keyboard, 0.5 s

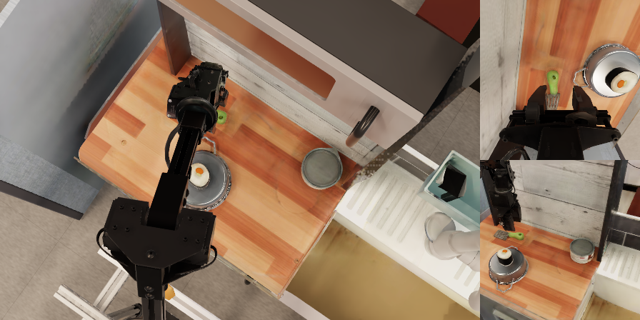R -42 990 229, 0 100 -3, -35 -3 -94, 33. Camera 1064, 0 99 16, 100 0 0

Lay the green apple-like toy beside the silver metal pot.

> a3 r19 s2 i1 q1 j1
